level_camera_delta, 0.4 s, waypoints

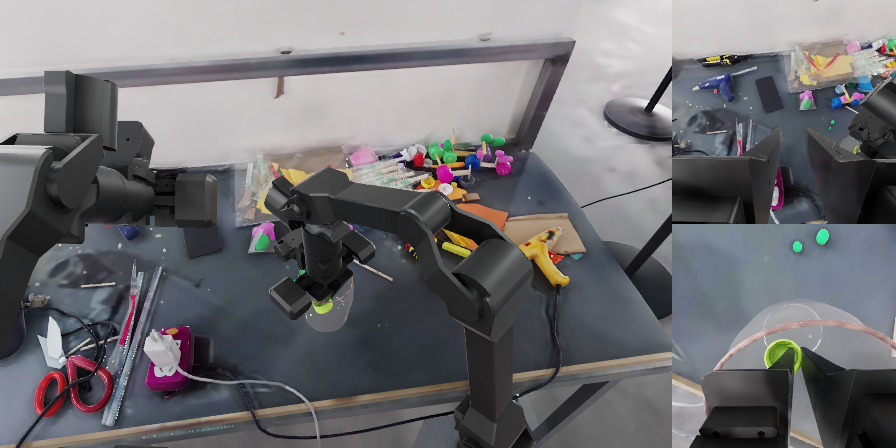R -19 644 409, 2 100 -2, 72 0 69, 4. L -233 404 399, 2 76 66, 100 0 -2, 22. Camera 699, 0 74 67, 100 0 0

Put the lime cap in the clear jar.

R500500500500500500511 L500500500500500500500
